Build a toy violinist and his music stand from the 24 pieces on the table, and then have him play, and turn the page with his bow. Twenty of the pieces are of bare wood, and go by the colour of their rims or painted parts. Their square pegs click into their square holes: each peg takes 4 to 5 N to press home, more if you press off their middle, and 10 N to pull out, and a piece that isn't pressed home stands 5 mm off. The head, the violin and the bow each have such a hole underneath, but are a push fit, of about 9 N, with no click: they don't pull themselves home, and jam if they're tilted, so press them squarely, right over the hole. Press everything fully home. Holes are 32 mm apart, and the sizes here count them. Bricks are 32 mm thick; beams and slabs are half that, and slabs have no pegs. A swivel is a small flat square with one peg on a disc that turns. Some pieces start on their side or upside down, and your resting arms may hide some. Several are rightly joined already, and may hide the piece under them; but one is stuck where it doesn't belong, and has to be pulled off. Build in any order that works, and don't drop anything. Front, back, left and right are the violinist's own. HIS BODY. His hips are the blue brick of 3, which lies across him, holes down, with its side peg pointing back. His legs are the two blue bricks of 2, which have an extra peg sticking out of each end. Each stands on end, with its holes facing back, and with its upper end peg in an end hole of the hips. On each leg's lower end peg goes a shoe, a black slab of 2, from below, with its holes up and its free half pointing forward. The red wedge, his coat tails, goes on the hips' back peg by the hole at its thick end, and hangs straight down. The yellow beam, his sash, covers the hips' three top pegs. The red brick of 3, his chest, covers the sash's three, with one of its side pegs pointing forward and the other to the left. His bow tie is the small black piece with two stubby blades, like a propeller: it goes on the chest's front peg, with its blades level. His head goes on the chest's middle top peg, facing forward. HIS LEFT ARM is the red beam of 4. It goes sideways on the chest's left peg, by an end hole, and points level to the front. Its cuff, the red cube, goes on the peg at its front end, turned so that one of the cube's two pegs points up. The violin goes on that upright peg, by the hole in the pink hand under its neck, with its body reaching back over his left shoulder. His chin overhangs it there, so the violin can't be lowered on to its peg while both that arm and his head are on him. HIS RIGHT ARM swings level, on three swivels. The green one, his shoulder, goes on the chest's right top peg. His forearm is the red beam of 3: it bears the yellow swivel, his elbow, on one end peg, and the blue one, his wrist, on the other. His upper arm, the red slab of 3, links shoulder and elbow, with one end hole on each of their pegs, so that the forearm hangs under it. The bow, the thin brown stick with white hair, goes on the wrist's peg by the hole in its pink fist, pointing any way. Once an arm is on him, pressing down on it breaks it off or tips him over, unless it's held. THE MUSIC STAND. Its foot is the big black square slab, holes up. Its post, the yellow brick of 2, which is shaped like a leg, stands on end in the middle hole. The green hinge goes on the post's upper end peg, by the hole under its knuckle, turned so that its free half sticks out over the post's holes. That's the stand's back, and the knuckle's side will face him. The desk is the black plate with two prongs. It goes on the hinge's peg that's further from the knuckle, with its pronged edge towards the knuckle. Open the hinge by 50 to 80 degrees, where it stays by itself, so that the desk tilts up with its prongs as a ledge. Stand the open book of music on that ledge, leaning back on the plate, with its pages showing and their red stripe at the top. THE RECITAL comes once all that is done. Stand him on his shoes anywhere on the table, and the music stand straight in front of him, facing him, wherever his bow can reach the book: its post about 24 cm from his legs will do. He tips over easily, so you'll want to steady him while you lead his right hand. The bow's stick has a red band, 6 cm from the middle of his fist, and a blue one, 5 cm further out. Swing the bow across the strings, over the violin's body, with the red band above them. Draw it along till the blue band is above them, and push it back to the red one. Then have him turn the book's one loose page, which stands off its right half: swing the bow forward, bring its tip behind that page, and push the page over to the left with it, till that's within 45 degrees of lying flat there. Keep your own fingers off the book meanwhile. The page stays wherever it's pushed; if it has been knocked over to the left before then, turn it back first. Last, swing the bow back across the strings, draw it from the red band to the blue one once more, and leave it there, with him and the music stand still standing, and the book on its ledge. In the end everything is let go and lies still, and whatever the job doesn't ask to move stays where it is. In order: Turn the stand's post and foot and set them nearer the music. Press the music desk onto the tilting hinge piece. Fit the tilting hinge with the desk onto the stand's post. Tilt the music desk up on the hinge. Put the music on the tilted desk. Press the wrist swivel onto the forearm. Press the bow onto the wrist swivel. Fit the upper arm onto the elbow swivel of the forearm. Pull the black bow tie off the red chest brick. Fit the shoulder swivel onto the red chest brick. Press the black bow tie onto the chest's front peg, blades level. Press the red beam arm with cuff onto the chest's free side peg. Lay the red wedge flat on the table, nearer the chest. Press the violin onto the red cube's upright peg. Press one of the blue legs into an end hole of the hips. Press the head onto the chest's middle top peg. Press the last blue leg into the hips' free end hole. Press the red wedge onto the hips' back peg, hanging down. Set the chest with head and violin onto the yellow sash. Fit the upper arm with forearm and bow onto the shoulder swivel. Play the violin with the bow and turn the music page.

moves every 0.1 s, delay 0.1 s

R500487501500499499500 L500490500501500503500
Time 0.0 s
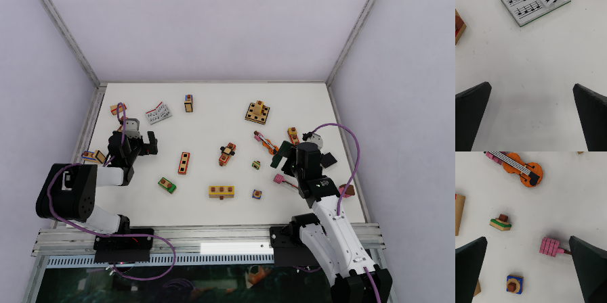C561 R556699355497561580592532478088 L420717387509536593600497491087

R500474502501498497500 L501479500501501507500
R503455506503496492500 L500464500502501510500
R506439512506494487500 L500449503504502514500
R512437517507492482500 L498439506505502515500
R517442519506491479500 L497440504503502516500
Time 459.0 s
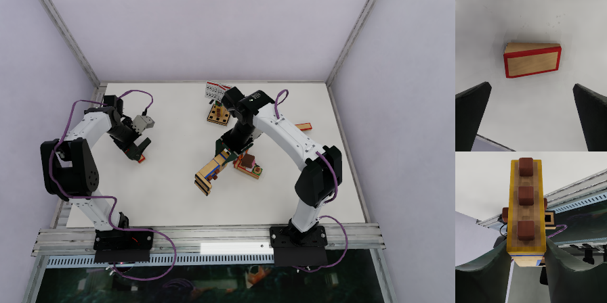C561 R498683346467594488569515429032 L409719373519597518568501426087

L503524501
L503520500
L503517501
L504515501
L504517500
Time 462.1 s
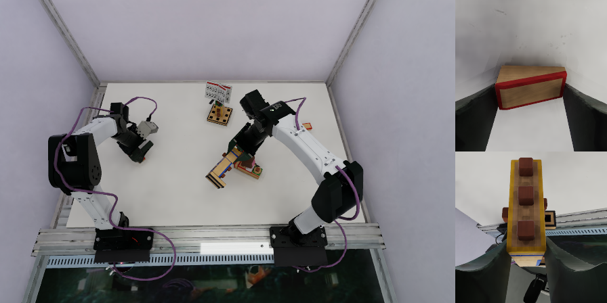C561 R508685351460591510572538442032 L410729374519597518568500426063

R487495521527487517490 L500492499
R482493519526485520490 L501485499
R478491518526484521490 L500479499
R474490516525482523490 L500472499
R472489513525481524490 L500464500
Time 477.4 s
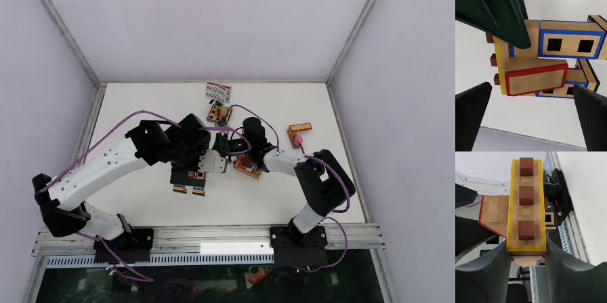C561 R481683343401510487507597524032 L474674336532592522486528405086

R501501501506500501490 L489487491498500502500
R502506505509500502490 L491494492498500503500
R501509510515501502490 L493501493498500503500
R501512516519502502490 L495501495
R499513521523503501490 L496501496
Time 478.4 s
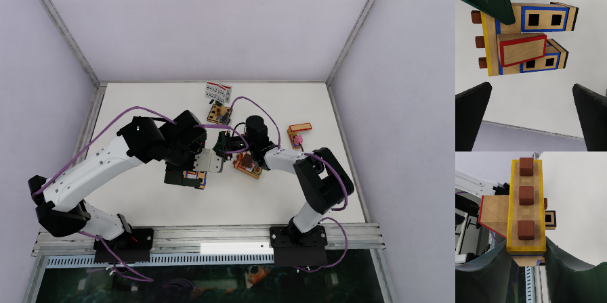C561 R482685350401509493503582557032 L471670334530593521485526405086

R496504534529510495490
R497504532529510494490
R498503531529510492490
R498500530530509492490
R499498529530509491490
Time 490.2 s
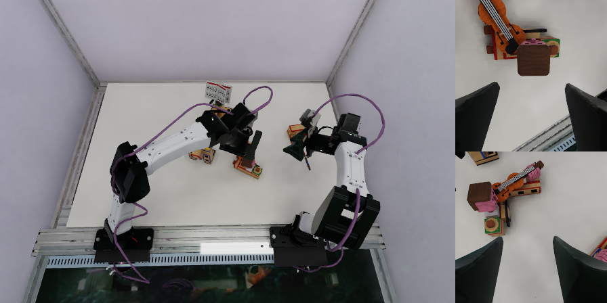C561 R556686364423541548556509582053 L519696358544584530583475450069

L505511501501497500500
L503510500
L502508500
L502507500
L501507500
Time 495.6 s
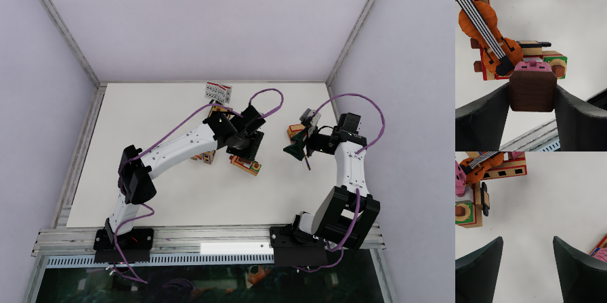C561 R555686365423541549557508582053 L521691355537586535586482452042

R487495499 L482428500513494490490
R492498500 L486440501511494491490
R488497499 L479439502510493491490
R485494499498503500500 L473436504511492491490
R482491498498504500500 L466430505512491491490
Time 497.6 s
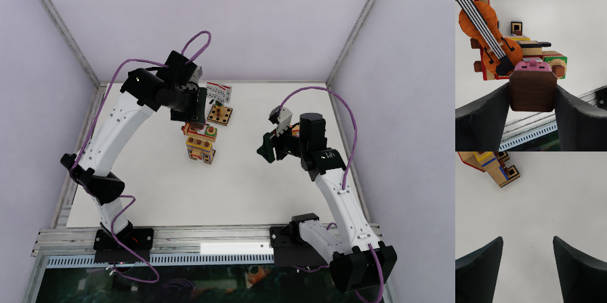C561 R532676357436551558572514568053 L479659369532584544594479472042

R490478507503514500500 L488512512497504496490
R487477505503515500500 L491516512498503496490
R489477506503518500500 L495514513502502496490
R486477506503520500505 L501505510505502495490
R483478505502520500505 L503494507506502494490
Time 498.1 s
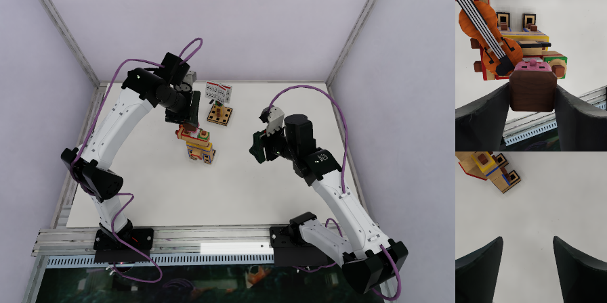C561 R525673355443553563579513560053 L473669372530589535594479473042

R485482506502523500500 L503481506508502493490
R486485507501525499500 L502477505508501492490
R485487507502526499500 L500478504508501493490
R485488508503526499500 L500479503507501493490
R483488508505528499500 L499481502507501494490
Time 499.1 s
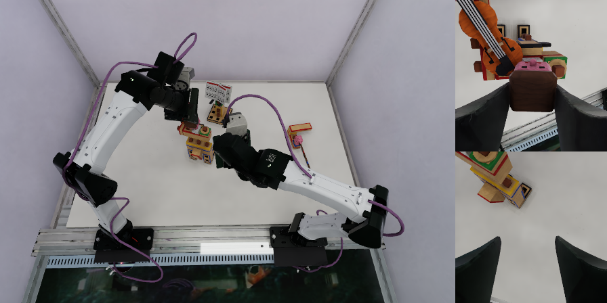C561 R501672350475556579596507526057 L474665373537583541592475469042

R485500509512527500500 L501505501
R488500509513525500500 L501505501
R490500509514523500500 L501504501
R485500510514522499500 L500504501
R483507508514519498500 L500504501
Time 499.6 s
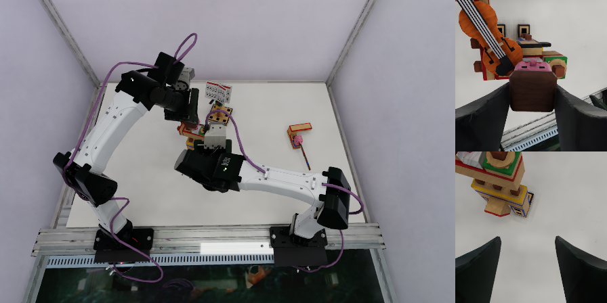C561 R490677350497550587600505501057 L474665373537583541592475469042

R487510507513517496500 L501504501
R490507508514516497500 L500504501
R489505509514515497500 L500504501
R489507509515514496500 L500503501
R490510509515513495500
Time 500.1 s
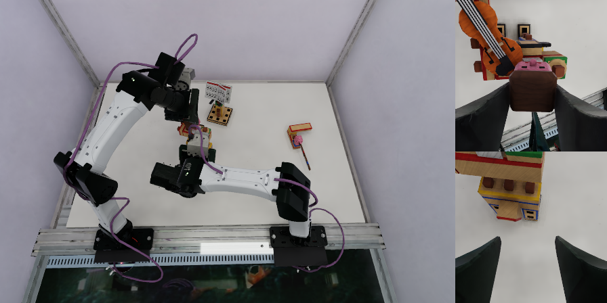C561 R480685351513544589599504484057 L474666373536584540592475469042

R491512510515512494500
R492514512514511494500
R494513514514509494500
R498506512512506494500
R501503512510503494500
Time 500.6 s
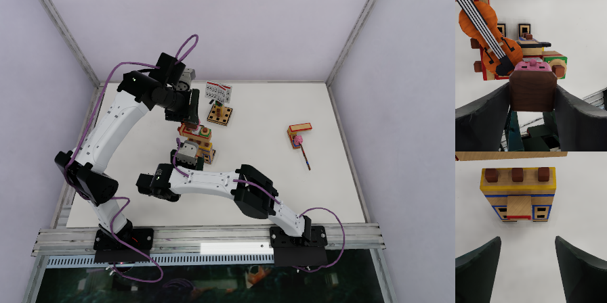C561 R474696353527536589595504470057 L474666373536584540592475469042

R501499512509501495500
R499498513508499496500
R498500513508499495500
R497501514507499495500
R499500513507499494500
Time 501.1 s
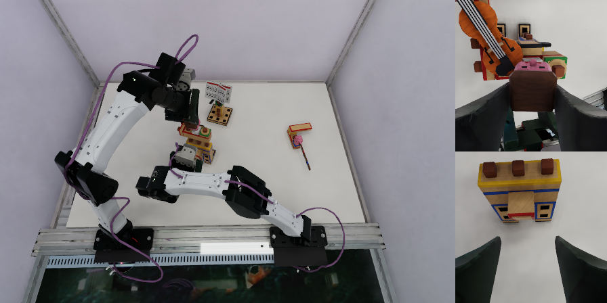C561 R473700354529534589594505467057 L474666373536584540592475469042

R500500513507498494500
R500497514507498495500
R501498514507498494500
R504499514506498493500
R505497512506498493500
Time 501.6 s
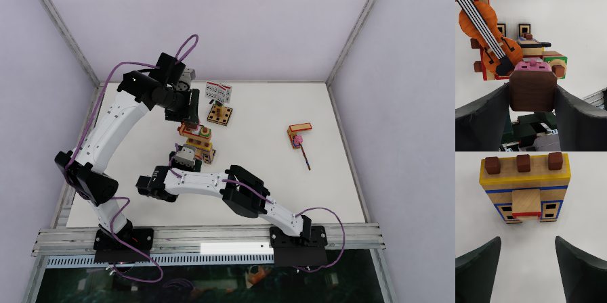C561 R471703356529534590594507467057 L474666373536584540592475469042

R505496510506498492500
R504492509506499493500
R504490508506499494500
R505489508506499494500
R505489508506499493500
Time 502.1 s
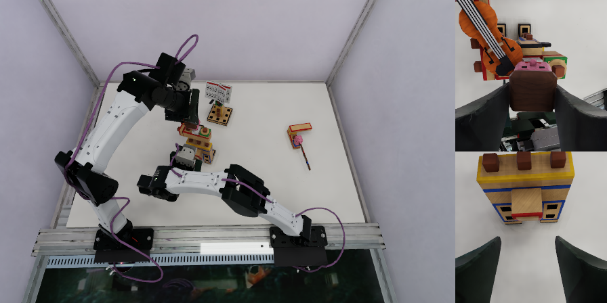C561 R472705357529533590594506468057 L474666373536584540592475470042

R504490507506499494500
R504492506504499494500
R502495504503499496500
R500498502
hold
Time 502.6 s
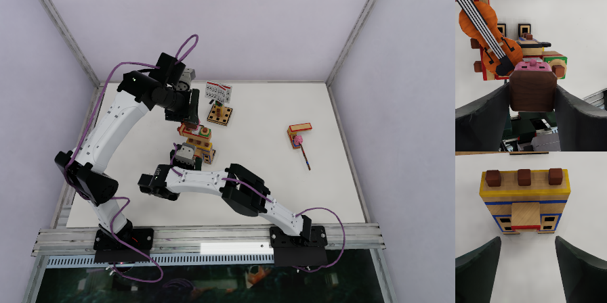C561 R473702359529527592595503469057 L474666373536584540592475470042

hold
R499502499
R499502499
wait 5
R500504501
R501506503
R501508504
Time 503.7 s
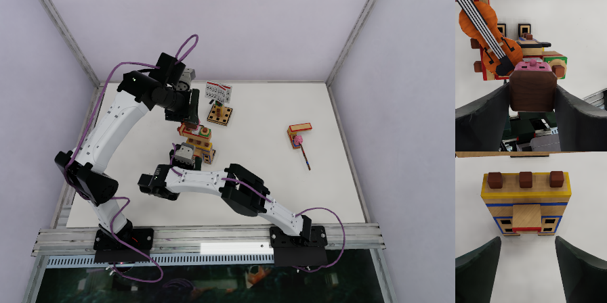C561 R473702360529526592595502469057 L474666373536584540592475470042

R502510506
R503511507
R504511507
R503510507
R503509507
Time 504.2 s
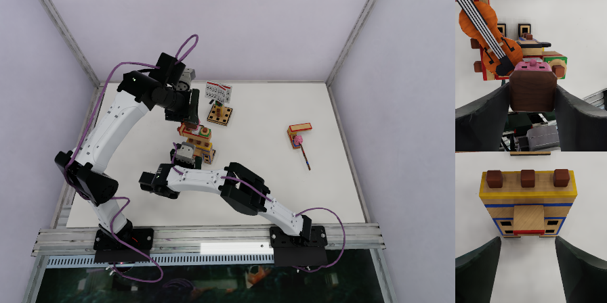C561 R473704362530527592595501469057 L474666373536584540592475470042

R503508507
R503506507501499501500
R503505507
R502502507
R501498508502500504500
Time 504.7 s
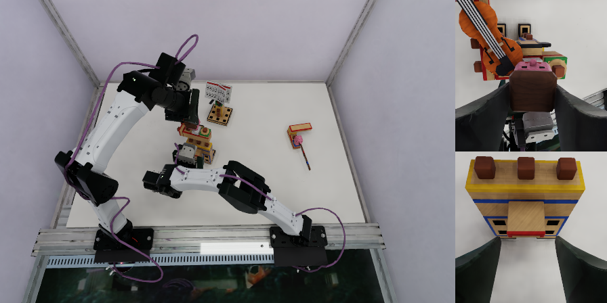C561 R474710364530527592595498469057 L474666373536584540592475470042

R501496508502500504500
R502496508502500504500
R503496508502500504500
R502494506502500504500
R501490504502500504500
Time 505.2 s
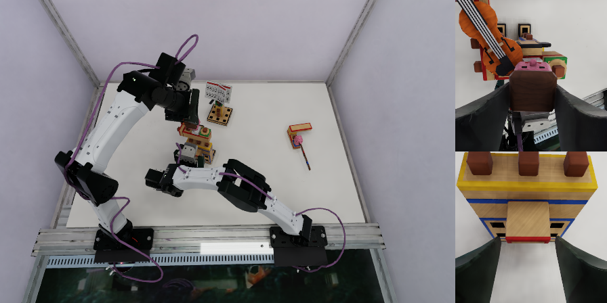C561 R475713366530527592595497470057 L474666373536584540592475470042

R500487503502500505500
R501487502502500504500
R501487501502500504500
R502487501502500504500
R501488501502500504500
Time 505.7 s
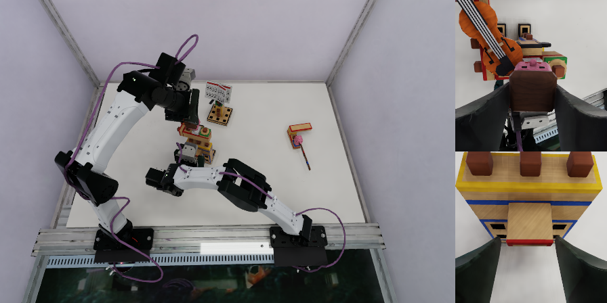C561 R474713367530527592595498470057 L474666373536584540592475470042

R501489501502500504500
R500494502
hold
R500503500
R501503500
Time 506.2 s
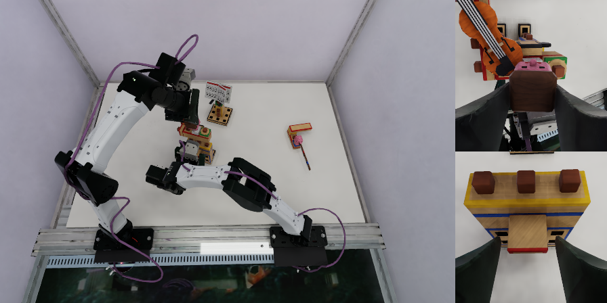C561 R475710367528527592595503470057 L474666373536584540592475470042

R501503500
R501503499
R500503500
R500503500
R500503500
R500503500
R500503499
R500503499499500499460 L501503499
R499504499499500498460 L501507497501501500490
R499504499499500498460 L501510497
R499504499499500498470 L499512496502500501490
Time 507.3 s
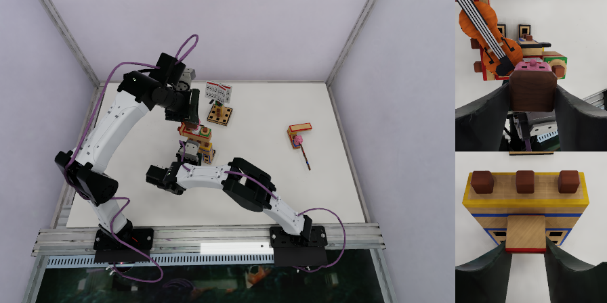C561 R475710367528526592595503470031 L474667374536584540592475470042

R499503499499500499470 L498507496
R499503499499500499470 L498503496504500499490
R499503499 L499501496504500499490
R499503499 L500501496504501499490
R499503499 L500502496503501499490
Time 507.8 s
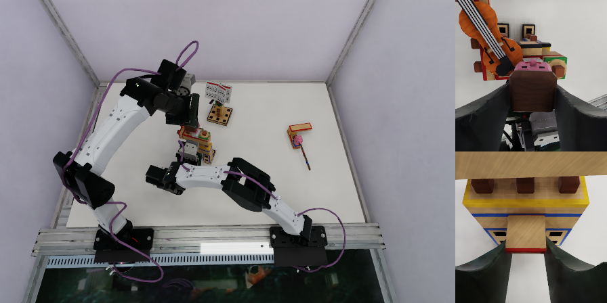C561 R475710367529526592595502470031 L473671373535584541592476470042

R499503499 L501503496
R500503499 L501502495
R500503499 L500500495
R500503499 L500498495
R500503499 L500498495
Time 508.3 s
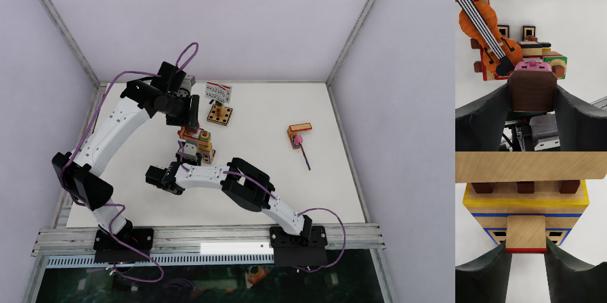C561 R475710367529526592595501470031 L473673374535584542592476470042

R500503499 L500499494
R500503499 L500499494
R500503499 L500499495
R500503499 L501498497
R500503499
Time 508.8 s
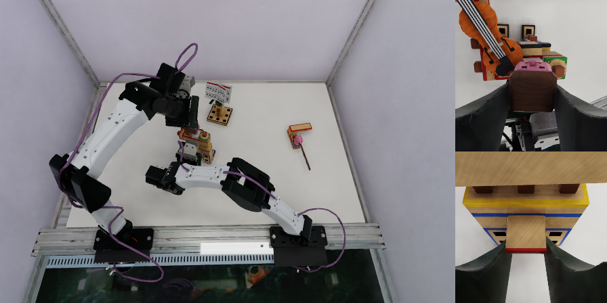C561 R475710367529526592595501470031 L473672372536583543592476469042

R500502499
R500502500 L500502500
R500503500 L500502500
R500502499
R500502499
R500502499
R500502500 L502502501501501502490
R500502500 L503503503501502502490
R500502500 L503505503
R500502499 L502507504
R501502499 L501508504
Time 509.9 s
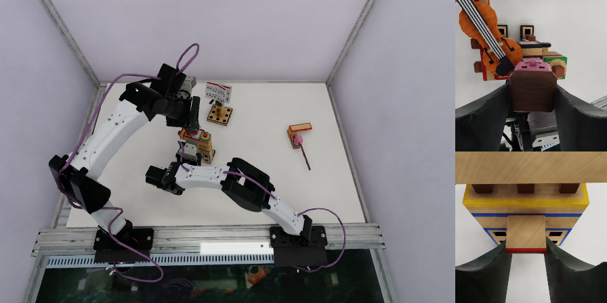C561 R475710367529526592595501470031 L474672372536583543592477468042

R501502499 L500509503
R500502499 L500507503
R500502499 L500505503
L500503503
L500503503
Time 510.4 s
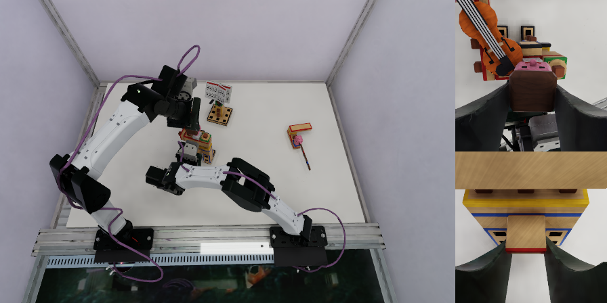C561 R475710367529525592595502470031 L474674372536583543592477467042

L500503502
L500503502
L500503502
L500503502
L500503502
L500503501
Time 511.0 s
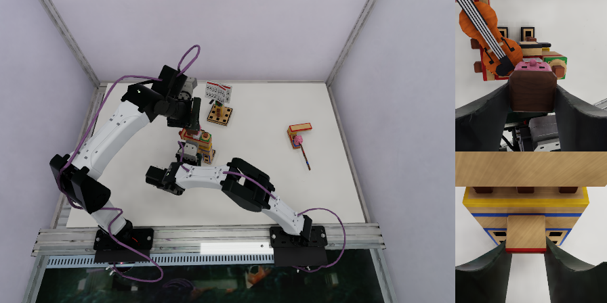C561 R475710367529525592595502470031 L474674373536583543592478467042

L500503501
L500503501
L500503501
L500503501
L500502501
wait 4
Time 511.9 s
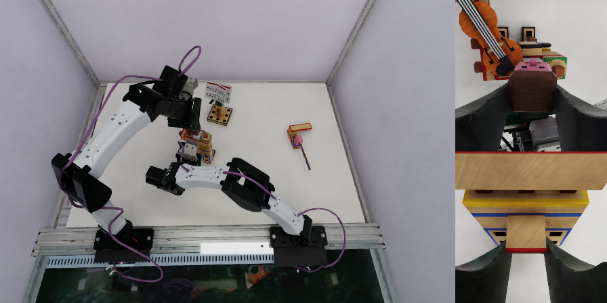C561 R475710367529525592595502470031 L474675373536583543592478467042

hold
L499500500
hold
L499501500
L500502500
L500503500
L500503500
L500503500
L500502500501499500490
L500502500
L499503499
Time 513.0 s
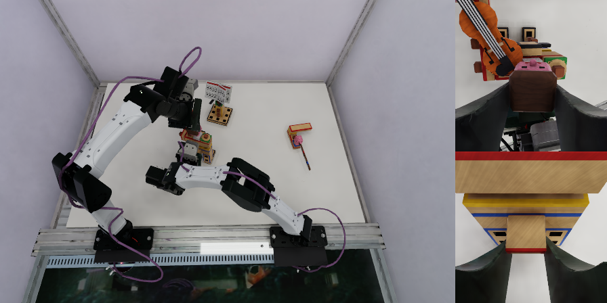C561 R475710367529525592595502470031 L474676373536583543592478467042

L498503499
L497503499
L497503498
L497503498
L498503497
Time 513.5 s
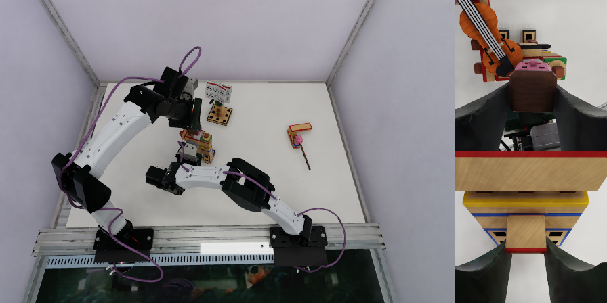C561 R475710367529525592595502470031 L475676374536582544592478467042

L497503497
L497503497
L497503497
L498503497
L498503497
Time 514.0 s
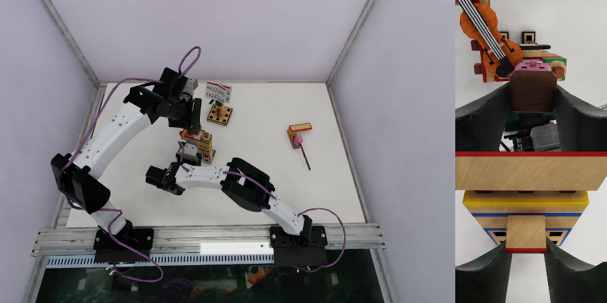C561 R475710367529525592595502470031 L475676374536582545592478467042

L497503497
L497502497
L498503497
L497502497
L496502497
L496502497
L496502496
L497502495
L497503495
L497503495
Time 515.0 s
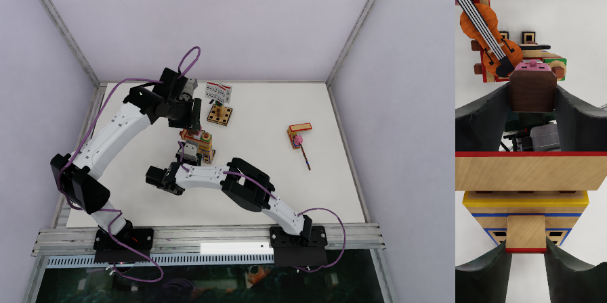C561 R475710367529525592595502470031 L475676374536582545592478467042

L497504496
L497505496
L497506496
L498506496498501502490
L498506496497501502490
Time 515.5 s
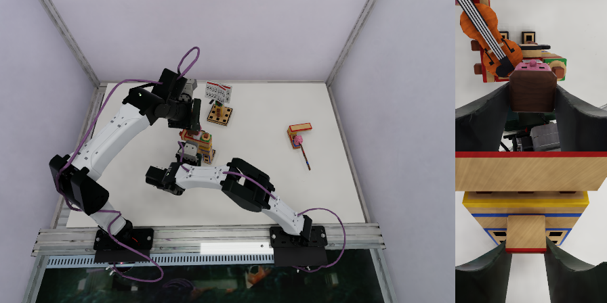C561 R475710367529525592595502470031 L474676374536581546592477467042

L498506497497501502490
L497506497497501502490
L498505496497501502490
L498505497497501502490
L498505497497501502490
L498505497498501502490
L499504498
L499504498
L499504498
L499504498
L499504498
hold
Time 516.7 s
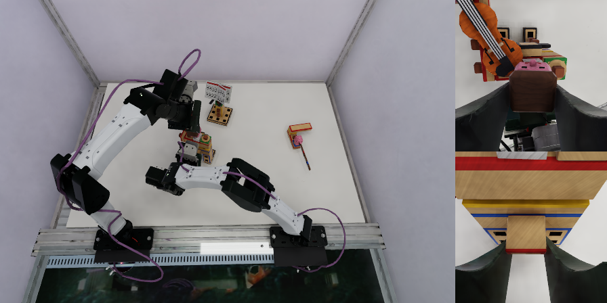C561 R475710367529525592595502470031 L474677373535583544592478467042

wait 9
L497505496499500501490
L495512492497500503490
L493518489495500505490
L491521489494500507490
L489524489492500508490
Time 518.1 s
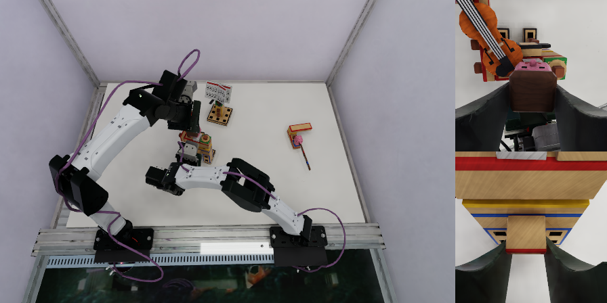C561 R475710367529525592595502470031 L474677373536582544592478467042

L488525489491499508490
L487527487490499509490
L487527487491499509490
L488527487491500509490
L487527487491500509490
L487526487490499509490
L487526488490499509490
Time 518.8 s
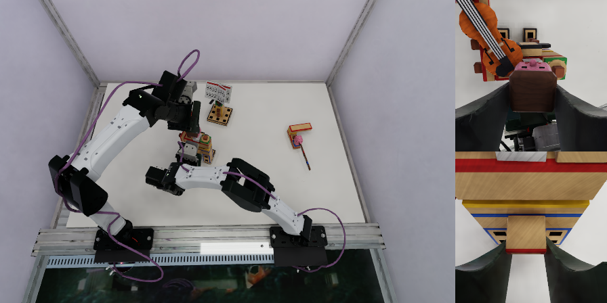C561 R475710367529525592595502470031 L474677373536582544592478467042

L487526488490499509490
L487526487490500509490
L488526487490500509490
L488526487490500509490
L488526487490500509490
L488526487490500509490
L488526487490500509490
L488526487490500509490
L500500500500500500490
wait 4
L494515494495500505490
L488528488490499510490
L488528488490499509490
L488527489490499509490
L488527489490499509490
L488527489490499509490
L488527489490499509490
L489527489490499509490
L489527489490499509490
L489527488490499509490
L488527489490499509490
L488527489490499509490
L488527489490499509490
L488527489490499509490
L489527489490499509490
L500500500500500500490
hold
hold
hold
R500500501500500500524
R499501500499499500524
R499501500499499500523
R500490504505500499500
R499481507508500499500
R499480508509500499500
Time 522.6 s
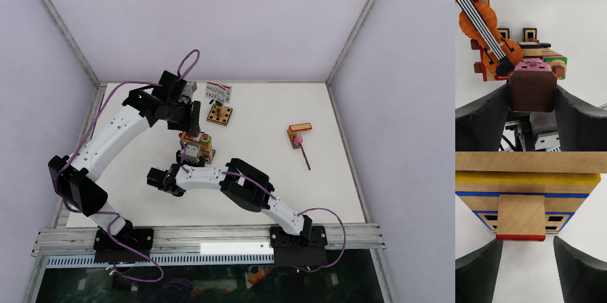C561 R475715365528534590596500471054 L474677373536582545592478466042

R498480506509500499500
R498480504509500499500
R498480501508501500500
R497481499508501500500
R497481497507501500500
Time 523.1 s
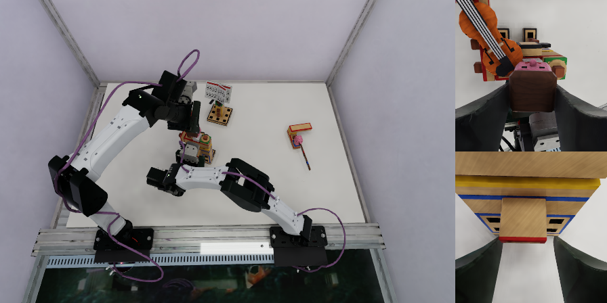C561 R474714365528533590596500471054 L474677373536582545592478466042

R499485496507501499500
R499488494506500498500
R498489492506500498500
R497488492506500498500
R497487493506500498500
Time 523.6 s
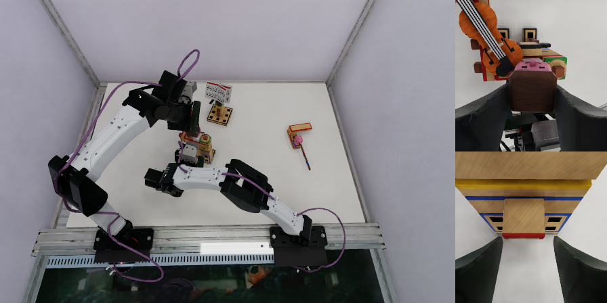C561 R474712363529533590595501469054 L474677373536582545592478466042

R498488492506500498500
R498488492506499498500
R498488491506499498500
R497487491506499499500
R496487491506500499500
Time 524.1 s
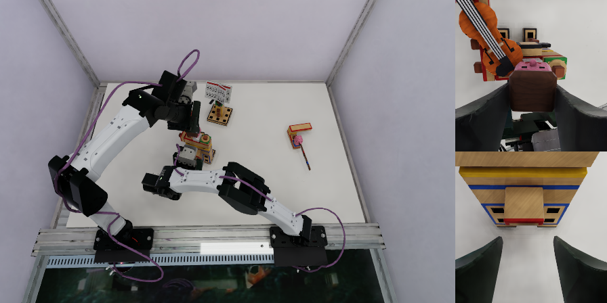C561 R473711360529532590595500469054 L474677373536582545592478466042

R496487492506500499500
R497488491506500498500
R499488490506499498500
R499488490506499498500
R498487490505499498500
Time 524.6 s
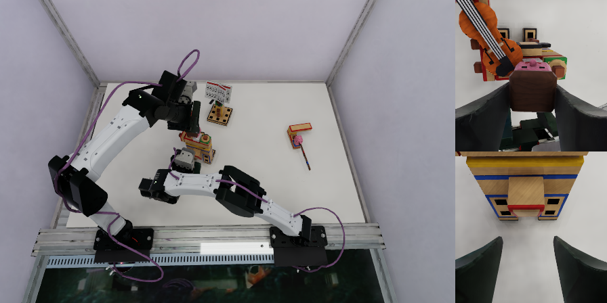C561 R472710357530532590595501468054 L474677373536582545592478466042

R497487490505499498500
R497488490505499498500
R507482488505499498500
R515476486505499498500
R526470489504499498500
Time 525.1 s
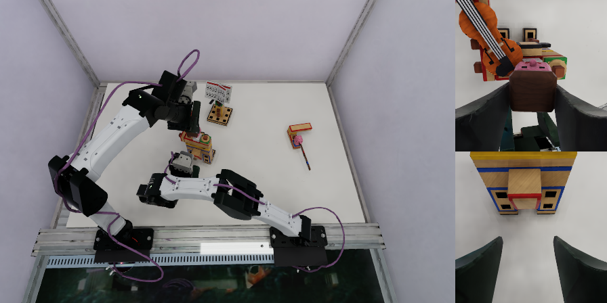C561 R471709354530531590595501468054 L474677373536582545592478466042

R534463492504499499500
R537453496504499501500
R536449497505499504500
R537452499505498504500
R541458501505498502500
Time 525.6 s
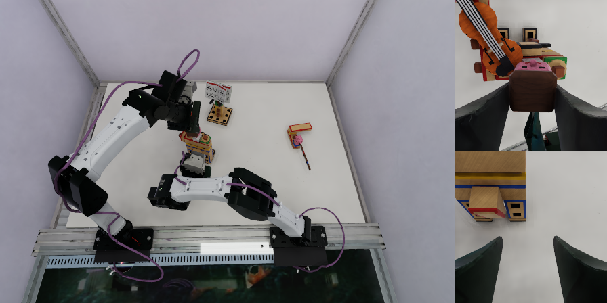C561 R483701350531530590595499468054 L474677373536582545592478466042

R543462504504498501500
R542462507505498501500
R531468507505498501500
R531470508505498500500
R532471508505498499500
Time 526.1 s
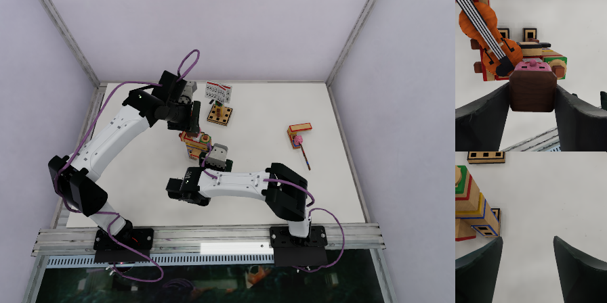C561 R499691350530532590595501468054 L474677373536582545592478466042

R536473508505498498500
R539469510506498499500
R539468511507498500500
R532474510506498499500
R532474512507499501500
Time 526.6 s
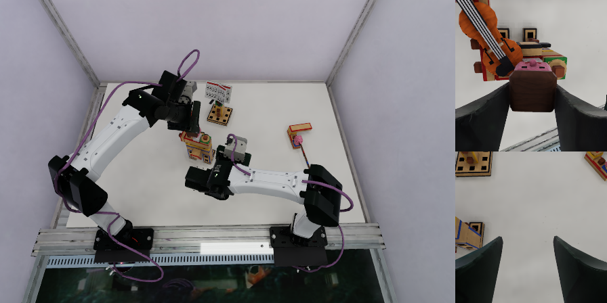C561 R513684352529533590595502468054 L474677373536582545592478466042

R533476513506500502500
R531480512506501502500
R533478513505503507500
R533481513504504511500
R535486513502504512500
